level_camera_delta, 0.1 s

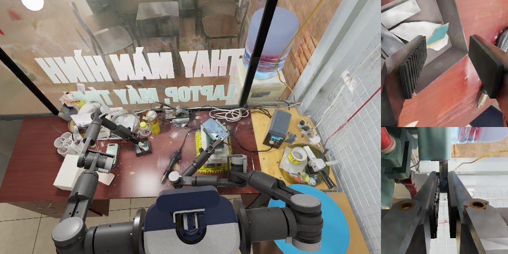R 132 1194 603, 68 0 73, 0 -100 0, 7. L -367 1337 683, 57 82 -6, 82 -57 -8, 41. Camera 1426, -2 86 51, 100 3 0

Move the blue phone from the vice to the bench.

R501500500500500501493 L484476499504497501533
